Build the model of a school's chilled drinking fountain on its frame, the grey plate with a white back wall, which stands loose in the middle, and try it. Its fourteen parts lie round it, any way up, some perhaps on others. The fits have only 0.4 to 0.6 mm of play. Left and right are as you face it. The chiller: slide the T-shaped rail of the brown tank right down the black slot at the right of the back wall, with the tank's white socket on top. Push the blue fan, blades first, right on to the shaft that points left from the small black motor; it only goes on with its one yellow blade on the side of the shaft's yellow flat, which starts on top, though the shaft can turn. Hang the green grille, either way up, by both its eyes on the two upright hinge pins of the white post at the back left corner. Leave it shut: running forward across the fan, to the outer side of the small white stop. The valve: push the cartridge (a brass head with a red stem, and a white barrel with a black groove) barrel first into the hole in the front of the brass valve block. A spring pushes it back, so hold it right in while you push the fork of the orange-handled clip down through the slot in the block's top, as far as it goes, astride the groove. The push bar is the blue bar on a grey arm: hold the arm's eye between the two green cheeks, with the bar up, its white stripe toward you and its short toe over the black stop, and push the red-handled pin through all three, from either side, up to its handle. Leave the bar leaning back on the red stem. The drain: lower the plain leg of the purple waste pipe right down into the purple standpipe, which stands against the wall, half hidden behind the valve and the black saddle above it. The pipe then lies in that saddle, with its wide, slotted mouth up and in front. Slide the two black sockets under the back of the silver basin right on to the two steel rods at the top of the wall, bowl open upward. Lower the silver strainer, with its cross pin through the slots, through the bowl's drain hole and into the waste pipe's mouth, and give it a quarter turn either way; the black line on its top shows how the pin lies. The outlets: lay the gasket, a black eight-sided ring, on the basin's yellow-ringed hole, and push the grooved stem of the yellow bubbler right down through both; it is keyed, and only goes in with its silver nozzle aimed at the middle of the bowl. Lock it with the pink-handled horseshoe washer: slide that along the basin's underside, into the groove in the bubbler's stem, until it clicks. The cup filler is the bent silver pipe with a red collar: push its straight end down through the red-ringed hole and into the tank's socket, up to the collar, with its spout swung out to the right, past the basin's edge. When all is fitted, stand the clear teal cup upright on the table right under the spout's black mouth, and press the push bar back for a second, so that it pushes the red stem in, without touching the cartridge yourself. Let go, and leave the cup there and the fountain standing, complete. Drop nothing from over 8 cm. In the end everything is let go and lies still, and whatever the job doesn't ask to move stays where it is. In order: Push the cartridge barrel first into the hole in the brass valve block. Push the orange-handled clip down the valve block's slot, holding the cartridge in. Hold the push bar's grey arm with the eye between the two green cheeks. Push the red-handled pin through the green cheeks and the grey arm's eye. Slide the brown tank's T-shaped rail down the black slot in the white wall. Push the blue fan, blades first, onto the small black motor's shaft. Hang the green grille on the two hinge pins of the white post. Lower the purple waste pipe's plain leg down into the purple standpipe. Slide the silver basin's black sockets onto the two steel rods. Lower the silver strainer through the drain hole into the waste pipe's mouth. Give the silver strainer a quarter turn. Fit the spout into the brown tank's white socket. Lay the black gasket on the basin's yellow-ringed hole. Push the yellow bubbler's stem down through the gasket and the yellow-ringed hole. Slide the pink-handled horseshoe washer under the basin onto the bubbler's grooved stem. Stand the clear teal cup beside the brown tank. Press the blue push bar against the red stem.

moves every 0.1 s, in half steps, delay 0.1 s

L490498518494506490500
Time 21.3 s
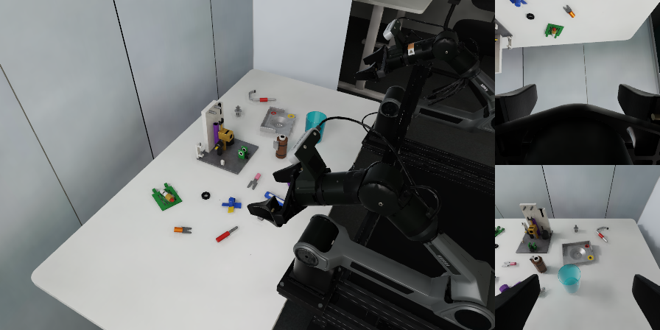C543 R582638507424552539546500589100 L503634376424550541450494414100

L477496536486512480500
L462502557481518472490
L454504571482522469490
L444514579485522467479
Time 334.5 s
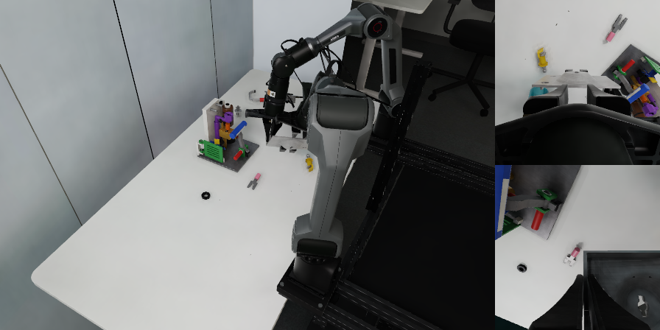C543 R512679472487597478599514502004 L532661454486590542401487496023

L549534541493502504500
L546534536495502503500
L542534533495502503500
L538534529
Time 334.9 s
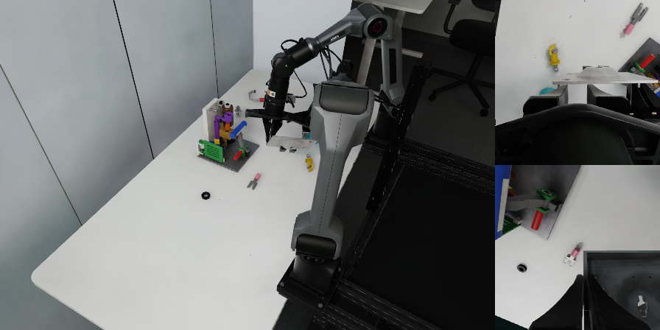C543 R512679472487597478599514502004 L541667462486591539401485499023

L534534526497502502500
L525532523
L519528521
L515516517
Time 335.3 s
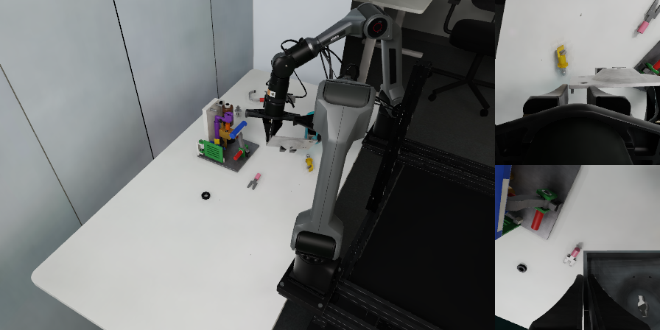C543 R512679472487597478599514502004 L545673466485592537401484500023

L511508510
L508502507
L507500505
L506500506
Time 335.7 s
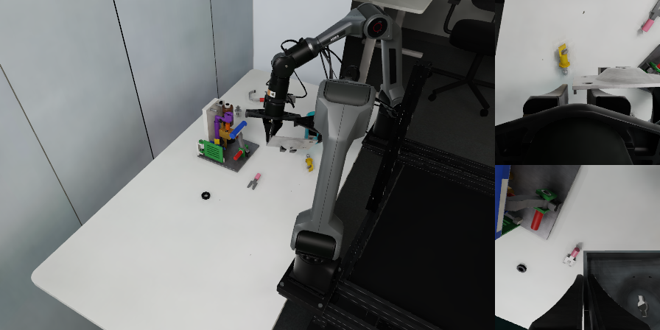C543 R512680472487597478599514502004 L546675467485592537401484500023

L506500506
L505500504
hold
hold
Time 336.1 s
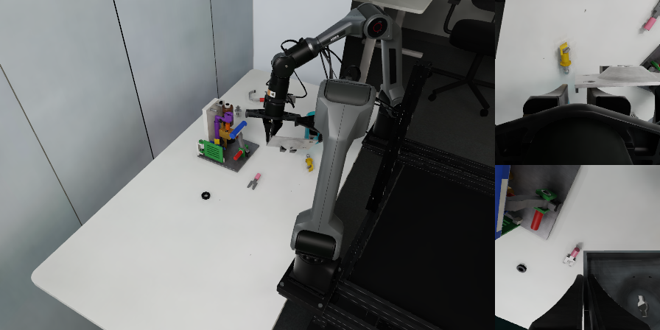C543 R512680472487597478599513502004 L546675467485591538401484500023

hold
hold
L498514504
L494524510
L494528513500498500500
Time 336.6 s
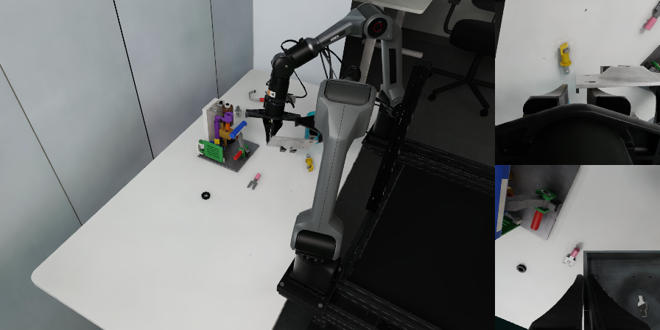C543 R512680472487597478599513502004 L546676468485591537401483500023

L494520510
L493518508
L492518507
L491520505
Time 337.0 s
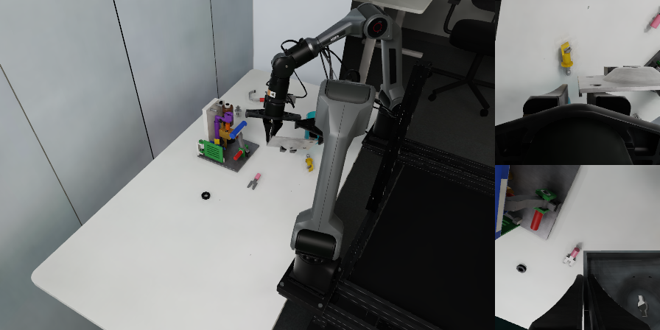C543 R512680472487597478599513502004 L547679470485591538401483501023

L490518503
L490518503
L490520503
L491520501
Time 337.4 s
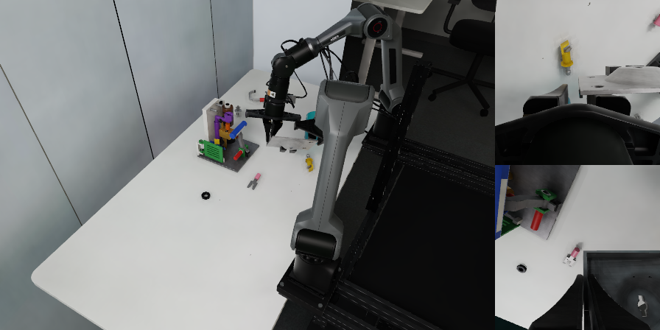C543 R512680472487597478599514501004 L547680471485591539401484501023

L492516498
L493512495
L492510493497498502478
L492510493497498502478
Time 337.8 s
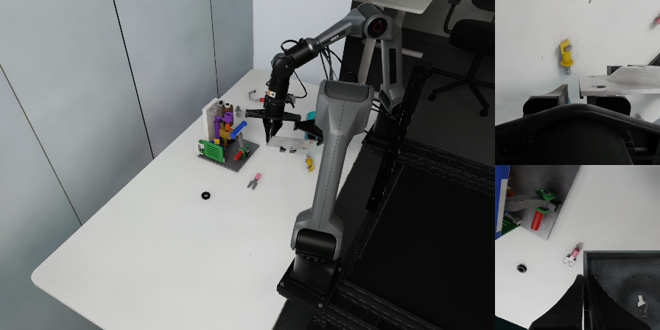C543 R512680472487597478599513501004 L546681472485591539401483501016

L493510492496498500491
L496510493
L496510493
L496508493
L499508494
L499508494
L499508494
L500506496
L500506496
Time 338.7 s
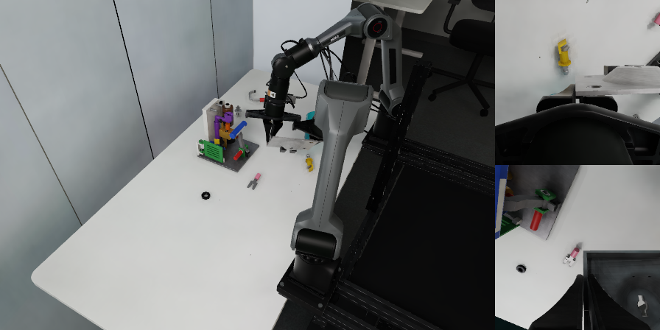C543 R513680472487597478599513502004 L546682472485591539401483500004

L500504496
L498504497
L498504497
L499504498
L501504497
L501504497
L499502498
L498502497
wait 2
R500500500500500500514
R500500500500500500513
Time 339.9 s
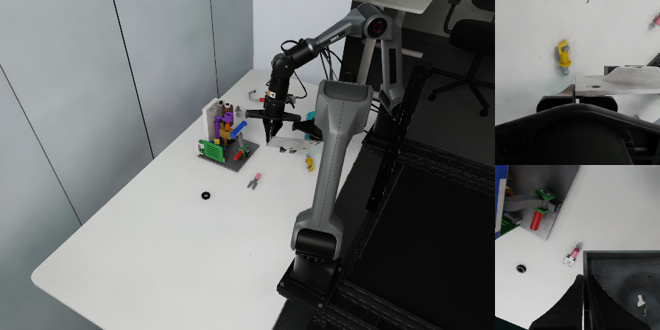C543 R512680472487597478599513502005 L545682472485591538401484500004

R500500500500500500508 L501496502
R500508500 L505470520511500498497
R500510500 L507462528515502498497
R500508500 L506464526515502498497
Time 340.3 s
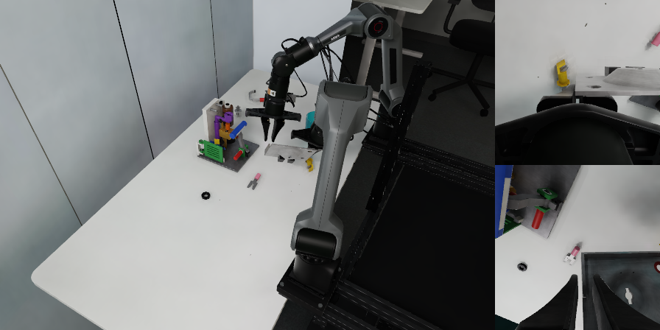C543 R512679472487597478599514502015 L544687467483593532402482499004

R500508500 L506472522511502498497
R500508500 L505484516508502498497
R503508501 L502494508
R503506501
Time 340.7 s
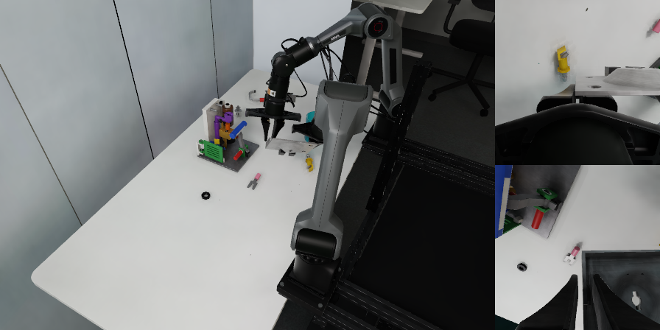C543 R513679472487597478599513502015 L545683471484592537401483499004

R500504500
R500504500
hold
hold
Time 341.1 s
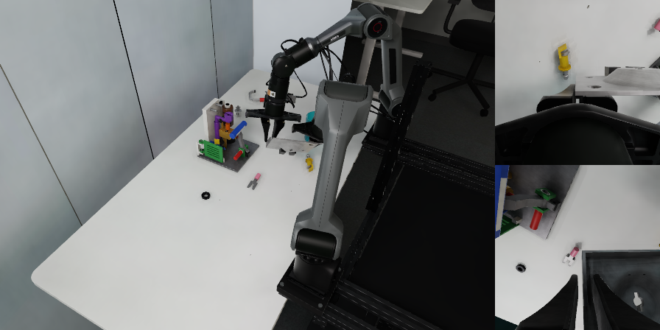C543 R513679472488597478599513502015 L545683471485592537401484499004

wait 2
R503482505 L501500502
R505464509 L500498504503500501497
R508442514 L500498504
R506422518
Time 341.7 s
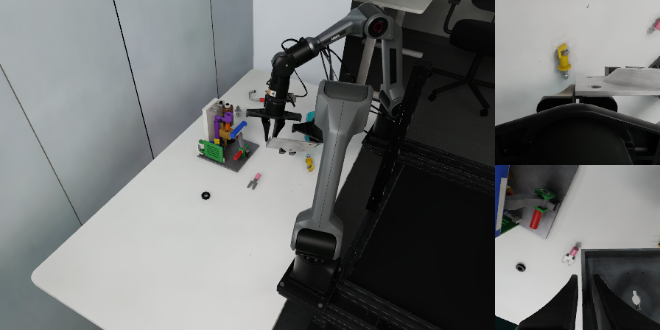C543 R513678472488597478599513502015 L545683471484591538401483500004

R472404528497492515500
R442396536496484528500
R419394556496468541500
R410396571496454549500
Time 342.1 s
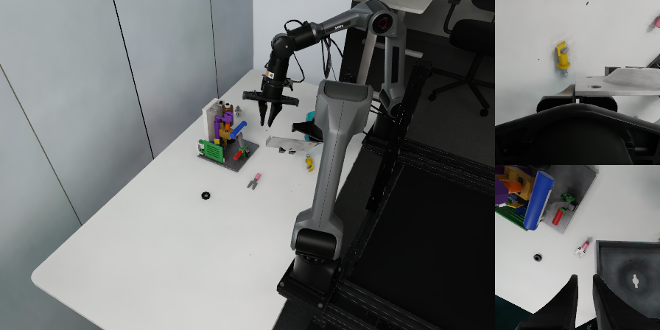C543 R508665476481595475597521506015 L545683472484591538401483499004

R423414582497446550500
R438432587501442550500
R457452585506440550500
R470462583509440551500
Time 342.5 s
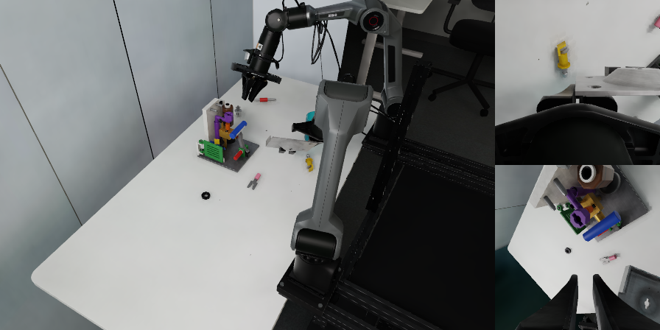C543 R496653489465588467586544527015 L545683472484591538401483499004

R483468575511440551500
R490470571515442554500
R500472563519446556500
R507474556520448558500
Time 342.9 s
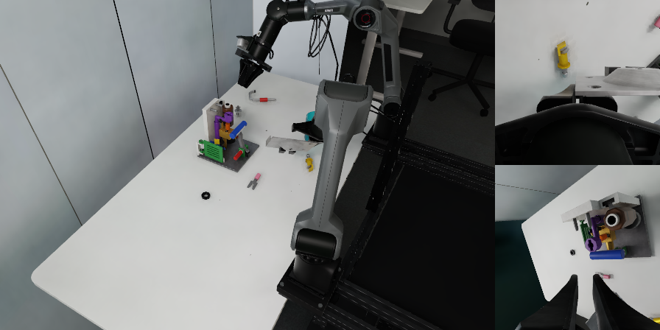C543 R492649504453577457554563555015 L545683472484591538401483499004

R516480546522452557500
R520478542525454559500
R524474537529460562500
R526472533533462564500
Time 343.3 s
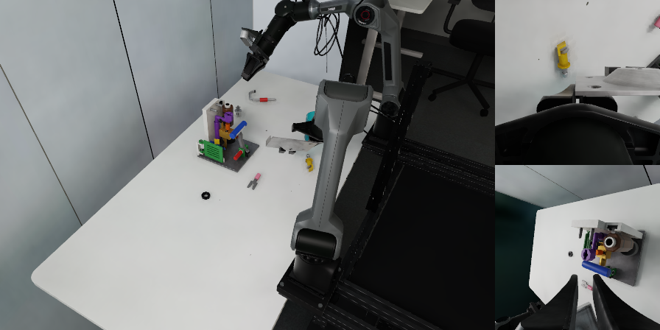C543 R494649512445568452522568570015 L545683472484591538401483499004

R525474532535470563500
R524474533538474561500
R518474531537480555500
R516476532535486549500
